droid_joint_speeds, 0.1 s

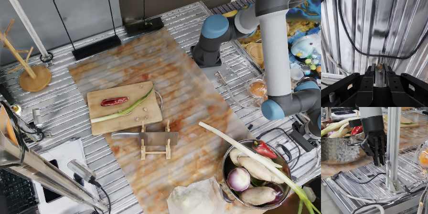R joints -172 -62 102 -125 -75 70, 546 275 81, -12 25 -96, -89 -46 -1, 14. Camera 787 -430 1036, -45 11 -89, 17 98 4

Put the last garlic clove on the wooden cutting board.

[-0.43, -0.47, 0.46, 0.12, -0.05, -0.44, 1.00]
